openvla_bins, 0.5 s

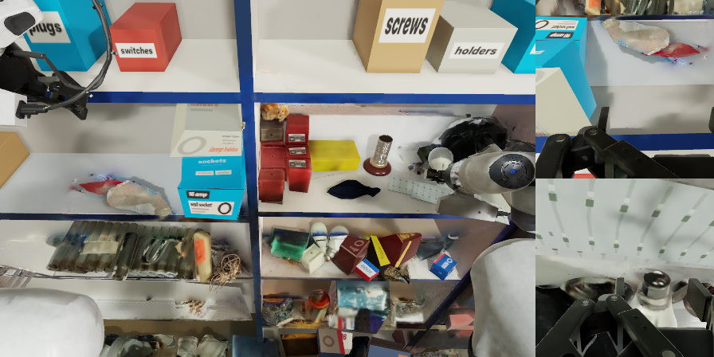R 513 1 945, 15 5 99, -98 -15 15, 60. L -357 -108 544, 0 31 95, -100 -3 0, 88. Camera 1035, 0 -72 -69

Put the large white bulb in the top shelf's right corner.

128 128 128 128 128 128 172 128 128 128 128 128 128 255
